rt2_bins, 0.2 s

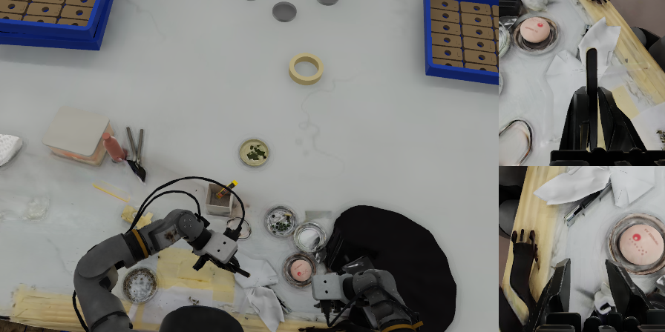R 178 -202 53, -9 53 -85, 99 14 -3, 33. L 218 -5 78, -35 -68 -64, -90 44 1, 10. Camera 39 -40 1030, 42 2 -91, 11 -99 2

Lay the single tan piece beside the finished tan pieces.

0 124 127 127 124 126 146 168 134 129 133 122 131 141 243
